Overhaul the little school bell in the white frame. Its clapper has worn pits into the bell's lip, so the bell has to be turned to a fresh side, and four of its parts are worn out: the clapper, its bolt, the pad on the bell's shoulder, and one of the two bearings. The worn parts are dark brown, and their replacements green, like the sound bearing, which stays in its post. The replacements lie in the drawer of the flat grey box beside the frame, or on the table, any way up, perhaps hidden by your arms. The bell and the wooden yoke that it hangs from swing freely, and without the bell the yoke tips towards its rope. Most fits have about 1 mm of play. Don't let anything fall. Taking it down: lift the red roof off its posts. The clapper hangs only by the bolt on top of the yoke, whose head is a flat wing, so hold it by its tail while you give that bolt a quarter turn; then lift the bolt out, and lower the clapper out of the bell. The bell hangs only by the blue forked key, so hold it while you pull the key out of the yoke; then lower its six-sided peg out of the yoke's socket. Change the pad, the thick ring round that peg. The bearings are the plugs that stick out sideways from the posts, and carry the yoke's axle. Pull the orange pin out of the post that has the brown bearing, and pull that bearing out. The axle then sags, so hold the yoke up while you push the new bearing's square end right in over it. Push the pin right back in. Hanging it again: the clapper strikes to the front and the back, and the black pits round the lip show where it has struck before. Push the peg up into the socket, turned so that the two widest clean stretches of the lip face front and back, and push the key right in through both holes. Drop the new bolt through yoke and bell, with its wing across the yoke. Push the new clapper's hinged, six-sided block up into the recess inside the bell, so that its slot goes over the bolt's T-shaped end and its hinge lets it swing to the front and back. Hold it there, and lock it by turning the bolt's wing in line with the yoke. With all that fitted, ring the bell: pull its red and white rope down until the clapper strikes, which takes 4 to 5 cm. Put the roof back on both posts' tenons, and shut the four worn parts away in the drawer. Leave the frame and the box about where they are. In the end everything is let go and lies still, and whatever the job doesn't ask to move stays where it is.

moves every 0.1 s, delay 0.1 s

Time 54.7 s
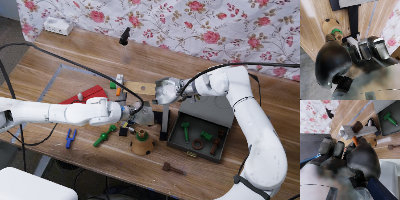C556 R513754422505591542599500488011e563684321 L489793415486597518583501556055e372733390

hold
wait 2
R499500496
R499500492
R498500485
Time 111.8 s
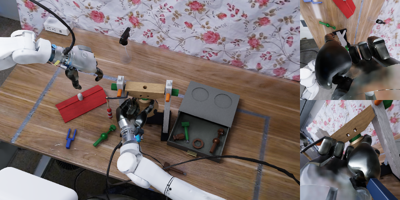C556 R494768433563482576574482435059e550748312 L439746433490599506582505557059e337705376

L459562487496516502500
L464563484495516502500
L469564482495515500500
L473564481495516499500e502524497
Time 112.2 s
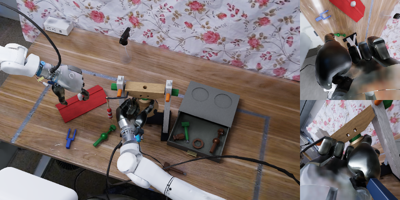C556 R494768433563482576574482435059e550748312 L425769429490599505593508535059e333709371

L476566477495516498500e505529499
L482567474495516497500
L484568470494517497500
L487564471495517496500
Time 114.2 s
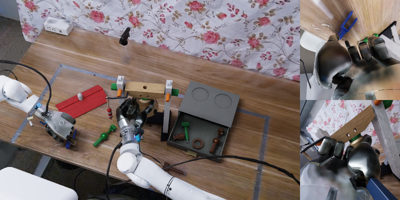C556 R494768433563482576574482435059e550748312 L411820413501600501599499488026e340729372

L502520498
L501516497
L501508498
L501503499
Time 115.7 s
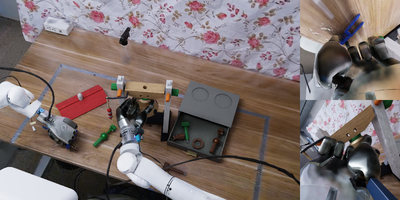C556 R494768433563482576574482435059e550748312 L411828412501600501599499488012e341732372

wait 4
L500489501
L500478500
L502465500
L503460498
L517465487500500500500
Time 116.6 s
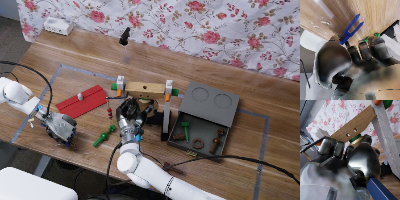C556 R494768433563482576574482435059e550748312 L412818411501600500599499489012e339729371

L529473476
L536468469499501500500
L537460470499500500500
L537452478499500500500
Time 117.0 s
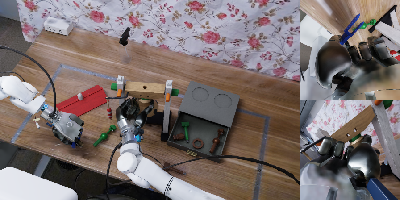C556 R494768433563482576574482435059e550748312 L424805401501600498600499490012e337725370

L536448484
L536445489500500500500e506484514
L537442491
L537442496501500499500
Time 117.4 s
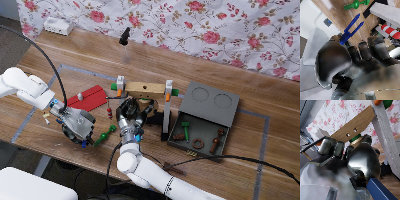C556 R494768433563482576574482435059e550748312 L438785393501600494600499492012e338721374

L539440498
L540441499501500499500
L542440500
L546443503
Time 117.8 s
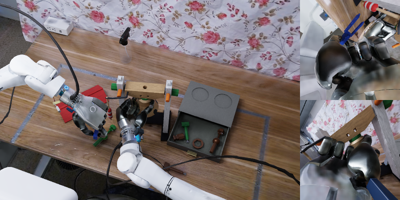C556 R494768433563482576574482435059e550748312 L452763391501600493600499493012e344716381

L549445505
L555457511502501498500
L560467515503501498500e558495528
L558495519504502500500e560505522
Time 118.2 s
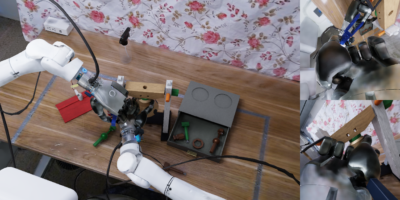C556 R494768433563482576574482435059e550748312 L470746395501600494600499494011e359712392

L556518521505503499500
L541533518504503500500
L530536512502503500500
L516527509
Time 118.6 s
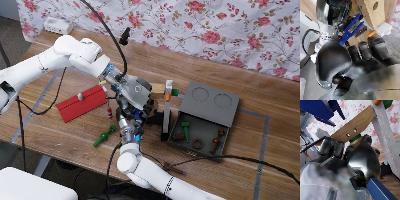C556 R494768433563482576574482435059e550748312 L488753405501600502600499491011e378715397

L508518505
L504508503
L502503500
L502500498
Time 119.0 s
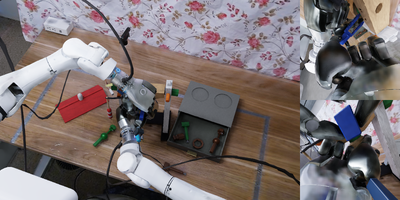C556 R494768433563482576574482435059e550748312 L491759407501600502600499491011e382718397

hold
hold
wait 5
L499500501499498499500
L498501502498496497500
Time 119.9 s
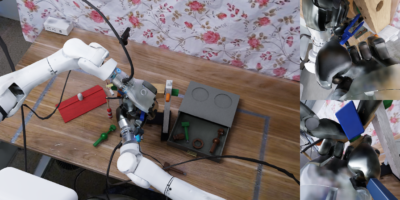C556 R494768433563482576574482435059e550748312 L491759407501600501600499490011e382718397

L498501507499497498500
L498501509
L500500509
L502498509
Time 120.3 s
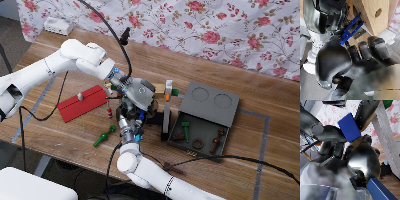C556 R494768433563482576574482435059e550748312 L491760409503600500600497493011e381719397

L502499512
L501500513
L502500516
L502499516
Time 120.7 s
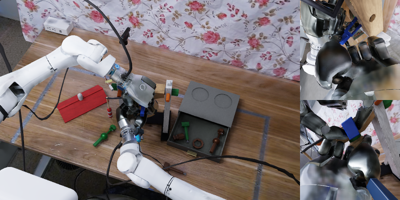C556 R494769433563482576574482435059e550748312 L491760412503600500600497492011e384718397

L502499516
L501499519
L500499519
L500499514
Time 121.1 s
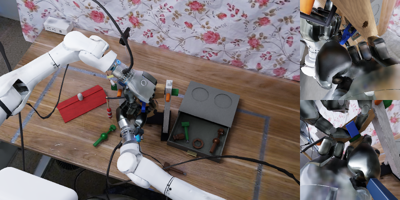C556 R494769433562482576574482435059e550748312 L492760416504600500600496492011e387716398

L500499513
L500499514
L499500511
L499500509
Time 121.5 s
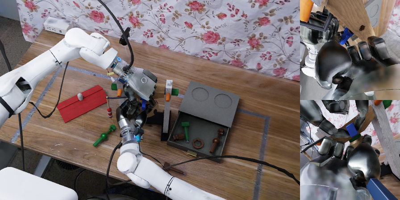C556 R494768433563482576574482435059e550748312 L492760418504600499600496491011e390715398

L499500509
L499500509
L499500508
L499500508
L499500508
L499500508
L499499508
L499499508
L499500508
L499500508
L499500508
L499499508
L499499508
L499499505502497499500
L498499501504496497500
L498499505502496498500
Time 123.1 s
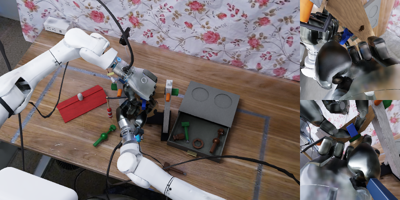C556 R494768433563482576574483435059e550748312 L493760419504600501600496492011e389715398

L498499508
L499499511
L500499512
L500499511
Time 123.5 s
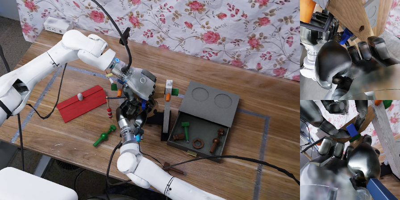C556 R494768433562482576574482435059e550748312 L492760419506600501600494493011e387717398

L499499510
L499499509
L499499509
L499499508
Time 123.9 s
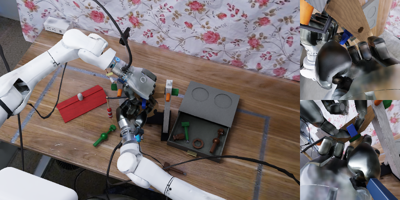C556 R494768433563482576574482435059e550748312 L493760420506600501600494493011e388716398

L499499508
L499499508
L499499507
L499499506
L499499506
L499499506
L499499506
L499499506
L499499506
L499499505
L499499505
L499499505
L499499505
L499499504
L499499504
L499499504
L499499504
L499499504
L499499504
L499499504
R500500500501500500524 L499499504501499500520
R500500500501500500524 L499499504501499500520
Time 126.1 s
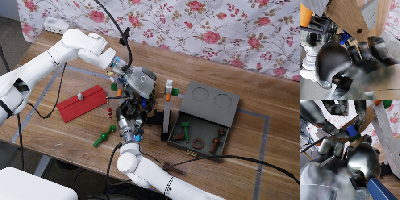C556 R494768433563482576574483435061e550748312 L493760421506600502600494494013e388716398

R501501500500500500516 L499499502501500500512
R502505499 L499502497
R502505500 L499502496
R503503500 L500501497
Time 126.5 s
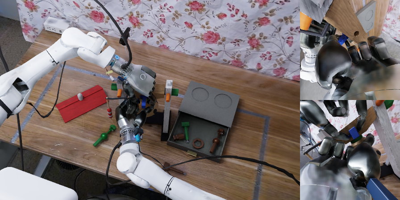C556 R494768433562481576574484435078e550748312 L492759423506600503600494495026e387716398

R502503500 L500501497
R497501491 L500492497
R493501482 L499482497
R486502471 L501471499
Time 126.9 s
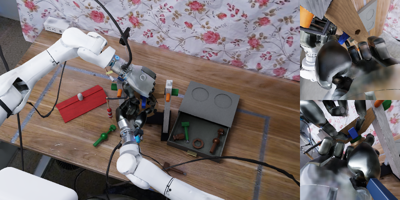C556 R494768432563481575573483434078e550748311 L492758421505600503600495494026e388715398

R479504464 L504465499
R492507461496498504500 L520475490504501503500
R509510461493498507500 L534486482508502507500
R531511457489500512500 L550498470511502506500
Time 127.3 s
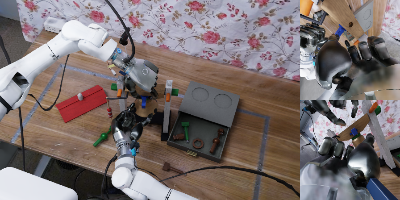C556 R492769418563485576574483435078e553747303 L495749420501600506600499495026e390710399

R541510454487500515500 L558503466513501503500
R549507453486500516500 L557519469515499500500
R551506453486500517500 L554530474516497497500
R536504470491502511500 L545544483516496496500
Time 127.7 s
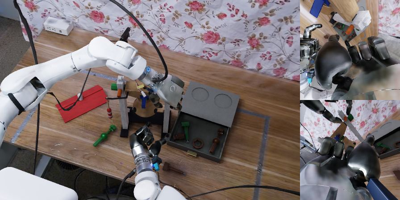C556 R510775400564513576577487438078e565730284 L515754413496596527600505499026e402711398

R529498479492506508500 L525530486508499497500
R515498485494498508500e483488446 L509513487
R527494477492492514500e462518395 L516519500506498497500
R552493466485491522500e453521378 L524540511514495496500
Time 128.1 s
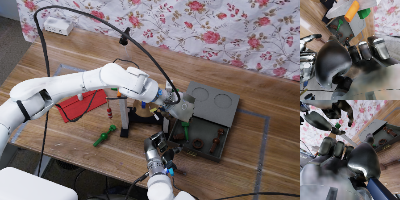C556 R518776394567526570574488434078e566720273 L524764411498592540600502502026e406719395

R588487453477495529500e452513375 L524558508515496497500
R628476446470500534500e461497387 L520559511515498498500
R663467437463505538500e474477405 L517558517514499499500
R679462432460507539500e484461425 L513555520513499501500
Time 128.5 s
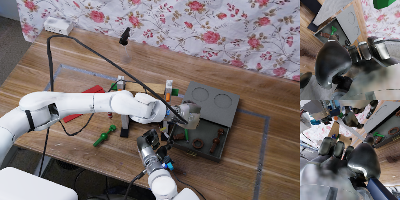C556 R511777397554538575583493445078e563726266 L532783419498579561600496508026e410728391

R685454431459508541500e494449448 L511552522513499502500
R672448433462509539500e499449464 L510544521512500501500
R656435442468509537500e503451479 L506544518510501502500
R624434448476508533500e503461487 L507534517509502502500
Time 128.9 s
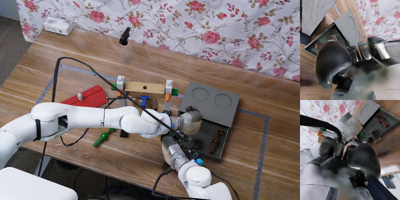C556 R534781390548562562583490445078e561722257 L536802430496566575600497508026e416734385

R584433462487508527500e502474493 L507528516508501502500
R541447482497505516500 L506520511506501501500
R514479496501502504500 L506514507504501500500
L505506502
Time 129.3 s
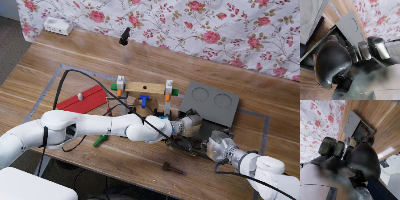C556 R561764379534581547580501440078e562714254 L537812437496557582600499506026e422737380

R498501499 L503502499
R498500500 L503499497
R498500500 L503499498
L503498498
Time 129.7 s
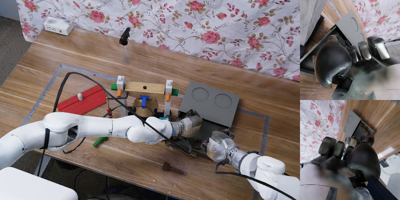C556 R561765379534582547580501440078e562714254 L537814437496557582600499506026e424738379

L503499498
L502499499
L502499499
hold
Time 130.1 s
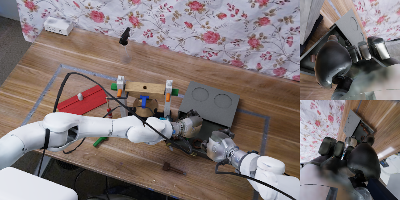C556 R561764379534582547580502440078e562714254 L538813437496557582600499505026e424738379

hold
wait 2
L501506499500500500519
L502512499500501500519
L501517497500501501510
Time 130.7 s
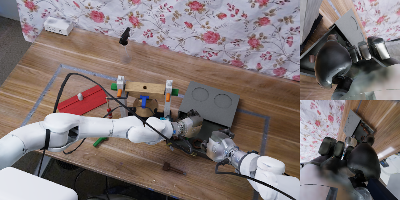C556 R561765379533582547580502440078e562714254 L538814437497557582600498505039e425738378

L500517497
L500515498
L500515498
L499513499
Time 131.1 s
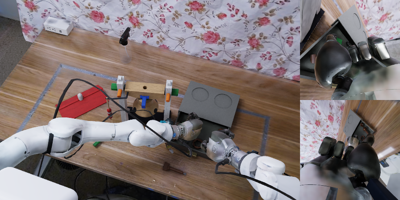C556 R561765379533582547580502440078e562714254 L539820437497557582600498505043e427740375

L499512498
L499507498
L500504498
hold
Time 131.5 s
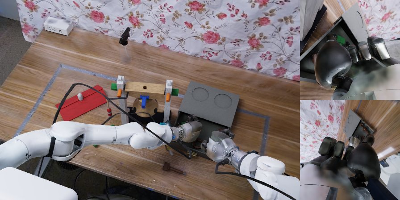C556 R561765379533582547580502440078e562714254 L538823437497557582600499505043e429741372

hold
hold
hold
L499502500500500500478
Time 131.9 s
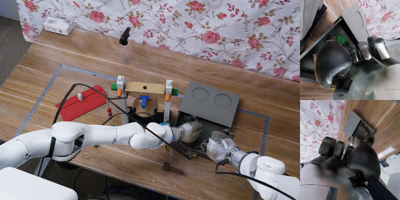C556 R561765379533582547580502440078e562714254 L539823437497557582600499505043e429741372

L500503500500500500478
L500502500500500500491
L499502499500500500493
L499502499500500500493
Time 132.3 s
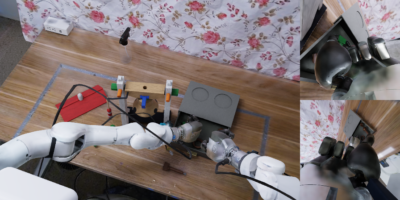C556 R561765379533582547580502440078e562714254 L539823437497557582600498505032e430741372

L499502499500500500493
L499502500
L499502500
L499502500
